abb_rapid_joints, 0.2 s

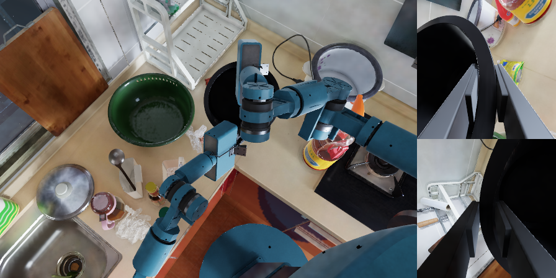R joints 164 -101 27 85 16 -132 1, 565 -220 402, 58 -42 -70, -57 40 -72, 16. L joints -112 -102 150 -101 -28 58 80, 436 -141 275, 17 -88 -44, -44 33 -83, 15. Camera 207 139 1074, 32 -22 -92, -56 -83 0
T_ROB_R: MoveAbsJ [164.1,-101.0,27.0,85.2,16.1,-132.0,0.7], vmax, fine, tool0;
T_ROB_R: g_MoveTo 16.1;
T_ROB_L: MoveAbsJ [-111.8,-101.5,149.9,-101.3,-27.8,58.1,79.9], vmax, fine, tool0;
T_ROB_L: g_MoveTo 14.7;

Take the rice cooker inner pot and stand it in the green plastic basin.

T_ROB_R: MoveAbsJ [164.1,-101.0,26.9,85.2,16.2,-132.0,0.8], vmax, fine, tool0;
T_ROB_R: g_MoveTo 56.0;
T_ROB_L: MoveAbsJ [-111.9,-101.3,150.1,-101.3,-27.9,57.9,79.8], vmax, fine, tool0;
T_ROB_L: g_MoveTo 0.0;
